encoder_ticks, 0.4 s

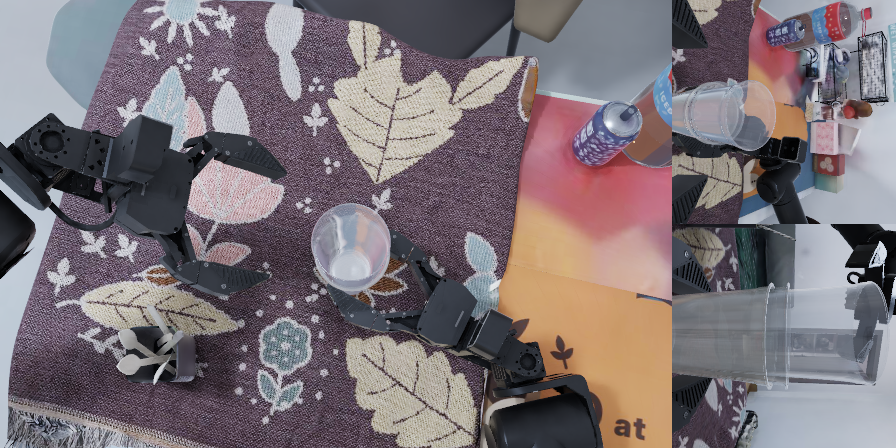R joints 11 -21 17 -101 -16 -11 52, 366 23 100, 30 95 -1, 95 -30 2, 72. L joints -22 61 -13 -130 43 43 -58, 360 87 252, 5 -85 -52, -100 -5 -1, 108. Camera 206 3 923, 24 5 -97, 19 -98 0
2178,1806,2245,897,1862,1918,2636,72,1801,2740,1902,565,2539,2538,1383,108

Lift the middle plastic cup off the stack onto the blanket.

2171,1804,2257,932,1861,1890,2636,68,1752,2717,1849,592,2509,2530,1343,108
